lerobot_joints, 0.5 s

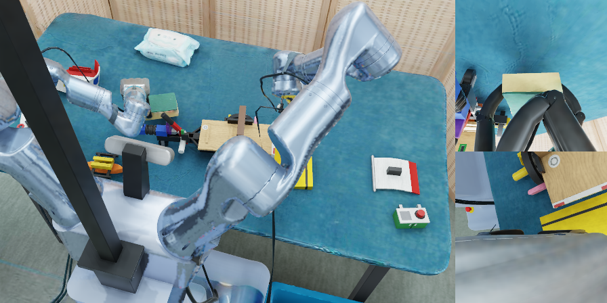R joints 76 -53 13 -109 52 46 -72, 378 -243 172, -37 32 -87, 89 -17 -43, 15, tips -6 100 109, -24 112 138, -25 80 84, -39 82 69, -57 80 62. L joints -61 -108 -34 -77 -6 87 65, 454 181 57, 22 -45 -87, 89 45 0, 60, tips 32 85 126, 56 133 144, 46 80 85, 53 84 62, 67 80 48. Camera -353 -277 1058, 57 15 -80, 27 -96 1
{"right_j1.pos": 76.2, "right_j2.pos": -52.8, "right_j3.pos": 12.6, "right_j4.pos": -108.7, "right_j5.pos": 52.3, "right_j6.pos": 46.0, "right_j7.pos": -72.4, "right_grip.pos": 14, "right_thumb_x.pos": -5.5, "right_thumb_y.pos": 99.7, "right_thumb_z.pos": 108.6, "right_index_x.pos": -24.0, "right_index_y.pos": 111.8, "right_index_z.pos": 137.6, "right_middle_x.pos": -24.6, "right_middle_y.pos": 80.5, "right_middle_z.pos": 83.6, "right_ring_x.pos": -39.2, "right_ring_y.pos": 82.0, "right_ring_z.pos": 69.1, "right_little_x.pos": -56.7, "right_little_y.pos": 80.0, "right_little_z.pos": 61.6, "left_j1.pos": -61.2, "left_j2.pos": -108.0, "left_j3.pos": -33.5, "left_j4.pos": -77.4, "left_j5.pos": -5.8, "left_j6.pos": 87.3, "left_j7.pos": 65.0, "left_grip.pos": 59, "left_thumb_x.pos": 32.2, "left_thumb_y.pos": 85.0, "left_thumb_z.pos": 125.9, "left_index_x.pos": 56.5, "left_index_y.pos": 133.3, "left_index_z.pos": 143.9, "left_middle_x.pos": 46.2, "left_middle_y.pos": 79.9, "left_middle_z.pos": 84.7, "left_ring_x.pos": 53.1, "left_ring_y.pos": 84.2, "left_ring_z.pos": 61.8, "left_little_x.pos": 66.8, "left_little_y.pos": 80.2, "left_little_z.pos": 48.3}

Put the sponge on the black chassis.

{"right_j1.pos": 76.2, "right_j2.pos": -52.8, "right_j3.pos": 12.6, "right_j4.pos": -108.7, "right_j5.pos": 52.3, "right_j6.pos": 46.0, "right_j7.pos": -72.4, "right_grip.pos": 18, "right_thumb_x.pos": -5.2, "right_thumb_y.pos": 99.9, "right_thumb_z.pos": 107.8, "right_index_x.pos": -24.0, "right_index_y.pos": 111.1, "right_index_z.pos": 137.3, "right_middle_x.pos": -24.6, "right_middle_y.pos": 80.5, "right_middle_z.pos": 83.6, "right_ring_x.pos": -39.2, "right_ring_y.pos": 82.0, "right_ring_z.pos": 69.1, "right_little_x.pos": -56.7, "right_little_y.pos": 80.0, "right_little_z.pos": 61.6, "left_j1.pos": -67.2, "left_j2.pos": -105.8, "left_j3.pos": -37.8, "left_j4.pos": -80.5, "left_j5.pos": -9.1, "left_j6.pos": 89.3, "left_j7.pos": 69.2, "left_grip.pos": 52, "left_thumb_x.pos": 32.2, "left_thumb_y.pos": 85.0, "left_thumb_z.pos": 125.9, "left_index_x.pos": 56.5, "left_index_y.pos": 133.3, "left_index_z.pos": 143.9, "left_middle_x.pos": 46.2, "left_middle_y.pos": 79.9, "left_middle_z.pos": 84.7, "left_ring_x.pos": 53.1, "left_ring_y.pos": 84.2, "left_ring_z.pos": 61.8, "left_little_x.pos": 66.8, "left_little_y.pos": 80.2, "left_little_z.pos": 48.3}
